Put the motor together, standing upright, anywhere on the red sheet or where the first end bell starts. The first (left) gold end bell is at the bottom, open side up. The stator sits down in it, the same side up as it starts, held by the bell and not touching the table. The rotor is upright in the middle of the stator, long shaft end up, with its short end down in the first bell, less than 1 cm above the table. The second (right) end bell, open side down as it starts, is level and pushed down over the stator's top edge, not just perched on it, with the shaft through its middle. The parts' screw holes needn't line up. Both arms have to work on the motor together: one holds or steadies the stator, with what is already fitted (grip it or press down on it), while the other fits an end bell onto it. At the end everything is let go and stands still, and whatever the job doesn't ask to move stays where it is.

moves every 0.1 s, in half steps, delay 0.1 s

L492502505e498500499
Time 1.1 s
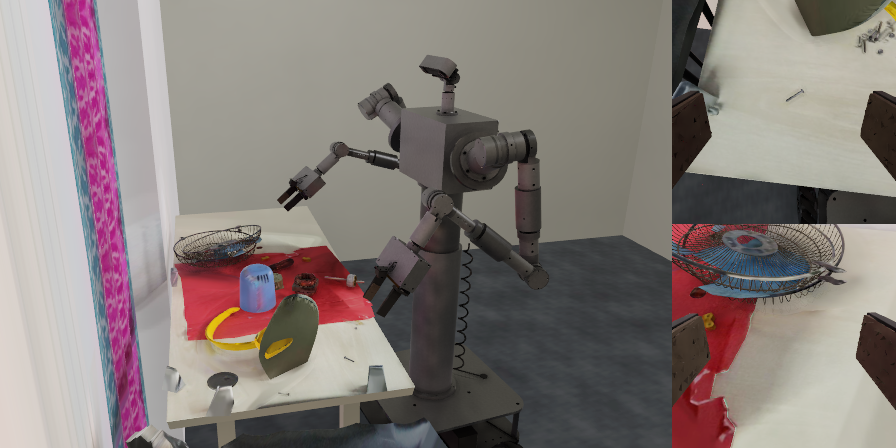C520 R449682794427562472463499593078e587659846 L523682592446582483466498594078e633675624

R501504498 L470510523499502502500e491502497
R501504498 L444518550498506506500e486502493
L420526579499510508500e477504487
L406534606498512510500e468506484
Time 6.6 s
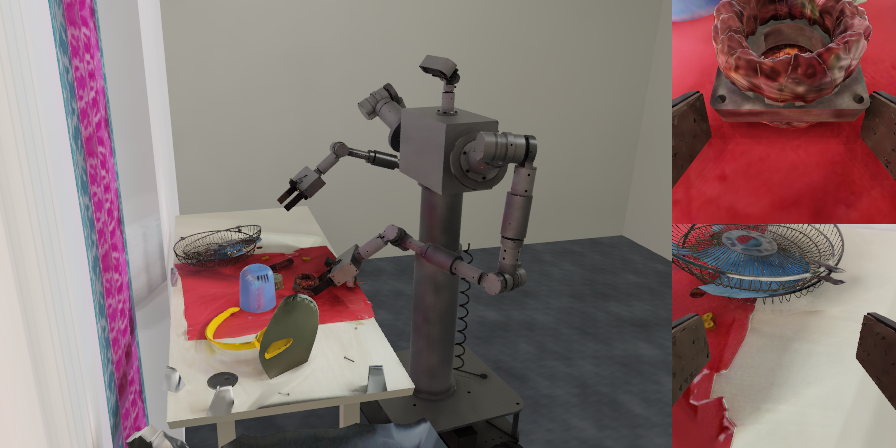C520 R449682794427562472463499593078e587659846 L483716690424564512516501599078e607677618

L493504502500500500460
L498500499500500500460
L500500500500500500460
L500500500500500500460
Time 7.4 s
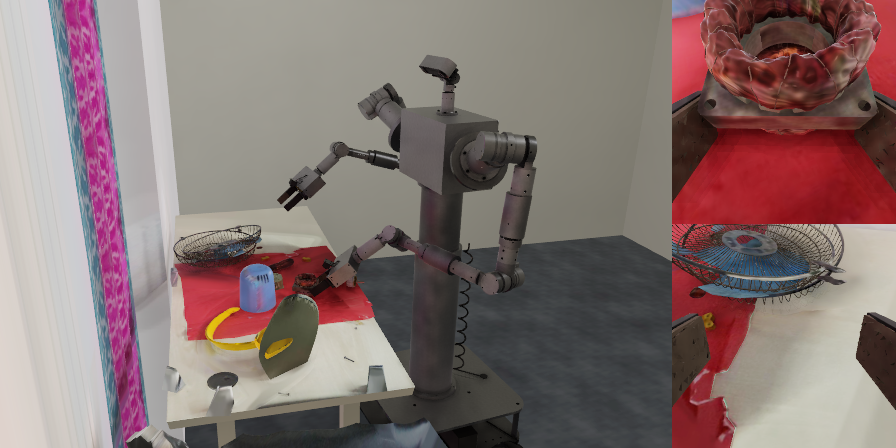C520 R449682794427562472463499593078e587659846 L483716689425566511516501599071e606677619

L497468501
L499476502
L499476502
L499472502
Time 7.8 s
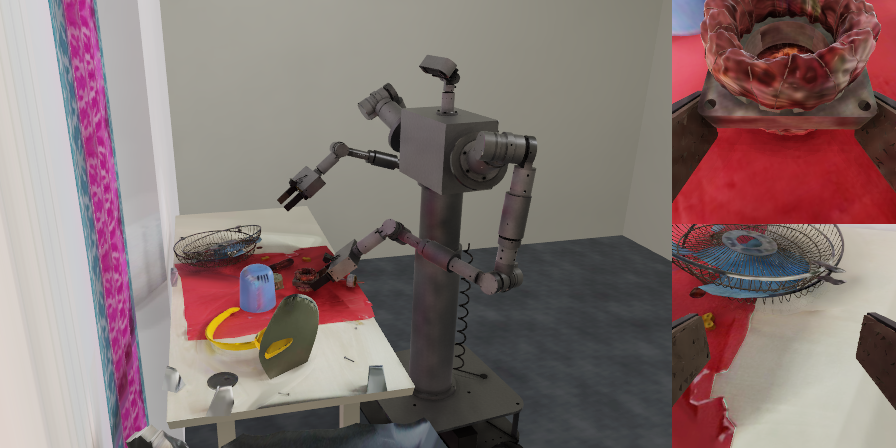C520 R449682794427562472463499593078e587659846 L483711689425566511516501599071e605677619

L497468501
L497468501
L500476500
L499488502
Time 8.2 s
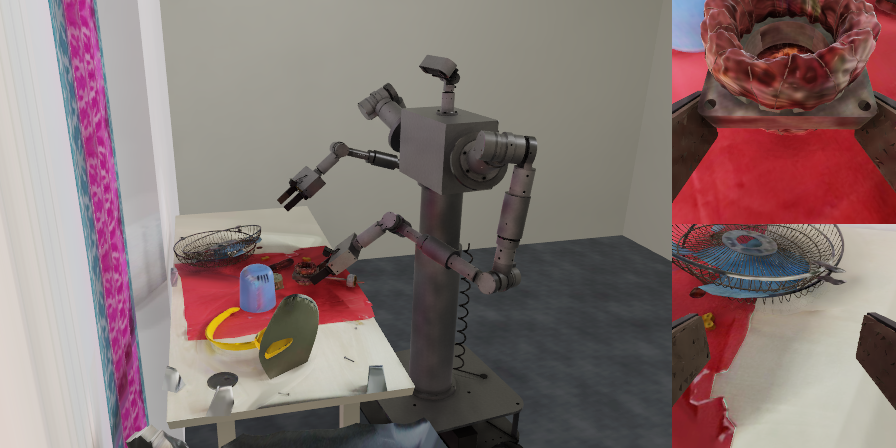C520 R449682794427562472463499593078e587659846 L483705689425565512516501599071e604677619

L497496501
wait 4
L497496501501502503490e496498492
L492492504500506506490e484494469
L488488504500512511490e466486436
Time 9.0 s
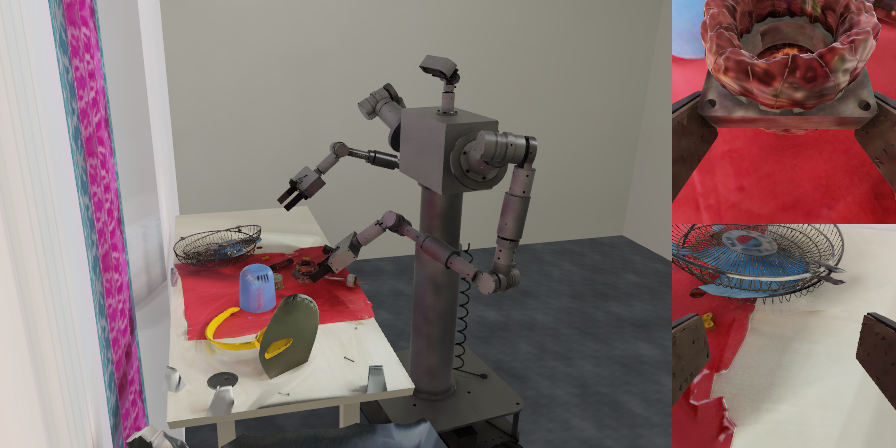C520 R449682794427562472463499593078e587659846 L482703690424563514519501598071e600675612

L484484503501518515490e450474405
L486488497499522515490e436458385
L488494485499524515490e426438371
L491502467498524510490e422416363
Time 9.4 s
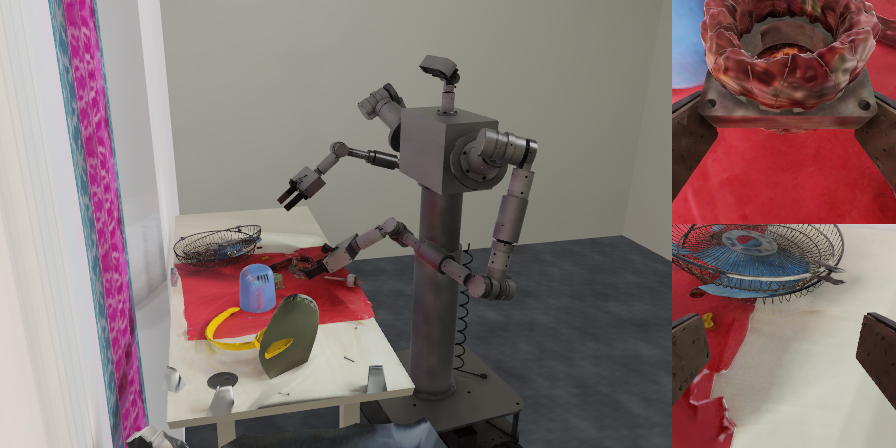C520 R449682794427562472463499593078e587659846 L480702690421556526532501595071e590667595

L492510446496524505490e423396366
L491512424494520500490e431378373
L490514400493514495490e444366386
L489510385495508492490e458360399
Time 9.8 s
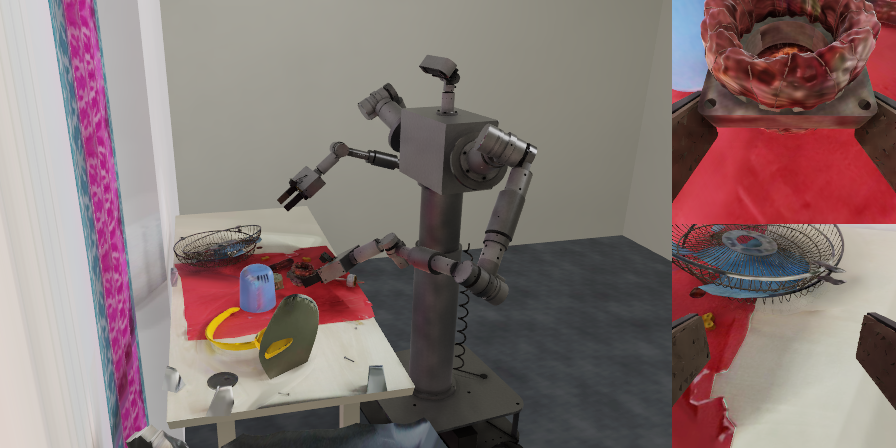C520 R449682794427562472463499593078e587659846 L479705675426557535545503589071e577645569

L488504376495502490490e473364416
L487496378495498490490e488376434
L489490391495496492490e496396452
L490488416498494493490e502420467
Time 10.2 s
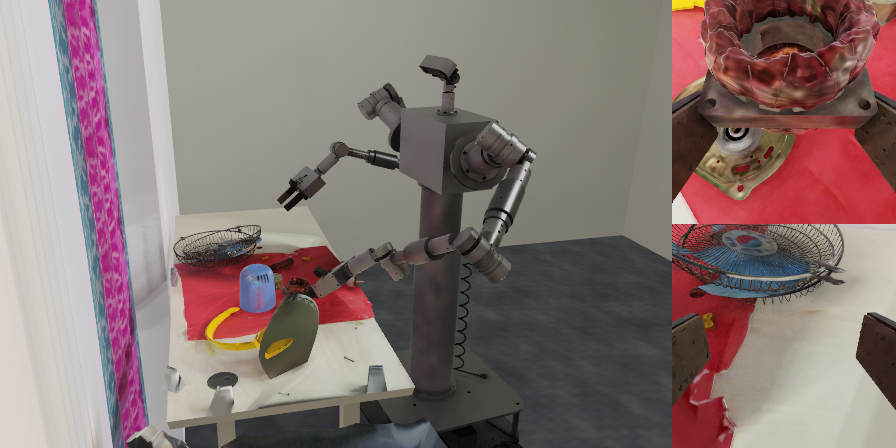C520 R449682794427562472463499593078e587659846 L477705651430564533544502590071e572622555

L495490449499496496490e502452482
L497494478e503482492
L498498493
hold
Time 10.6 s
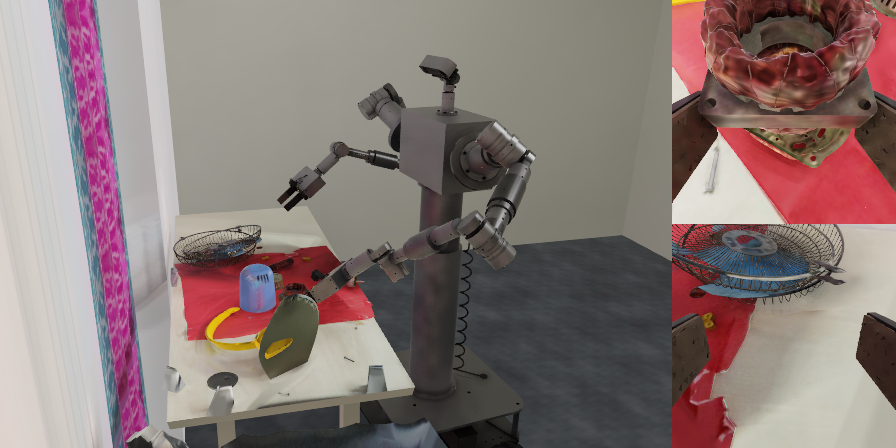C520 R449682794427562472463499593078e587659846 L477704645431565532542501591071e573614551

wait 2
L503508503
L504514508
L504510508
L501508503
